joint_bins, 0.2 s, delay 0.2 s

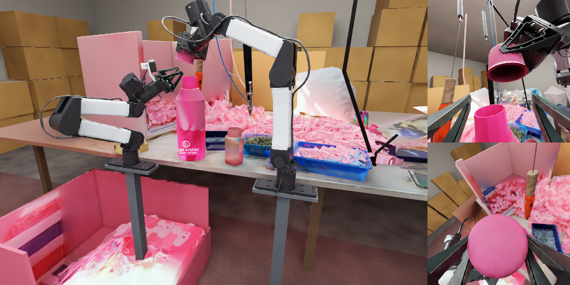R joints 82 94 117 -46 34 34, 155 111 458, 66 67 -33, 59 -74 -33, 69. L joints -23 24 12 51 30 -14, 152 155 386, 43 -72 55, -81 -57 -12, 96. Camera -813 -326 447, 90 30 -32, 32 -95 0

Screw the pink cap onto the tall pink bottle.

125 134 132 126 129 118 73 147 125 127 120 148 126 250
